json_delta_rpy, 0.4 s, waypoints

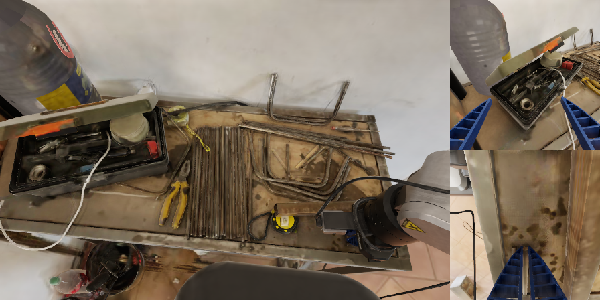R 254 -276 16, 0 0 -100, 100 0 0, 7. L 238 520 207, 86 -44 -26, -46 -89 -1, 102. Camera 124 11 622, 48 5 -87, 9 -100 0

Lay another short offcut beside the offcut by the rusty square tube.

{"right": {"position": {"x": -0.8, "y": 0.1, "z": -1.7}, "rotation": {"roll": 0.0, "pitch": 0.1, "yaw": 0.1}, "grip": 0.22}}
